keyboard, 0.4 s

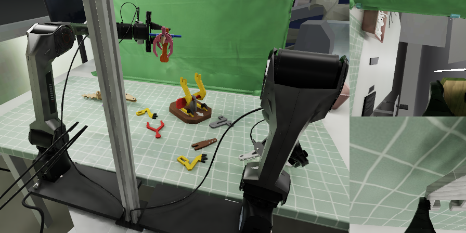R 363 482 525, 47 85 23, -29 -10 95, 56. L -31 191 904, 97 8 21, 6 -99 11, 24. Camera 531, 0 54 84, 100 0 0

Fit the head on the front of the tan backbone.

R> a9 r22 w47 i10 q3 j1 x41 L> x24
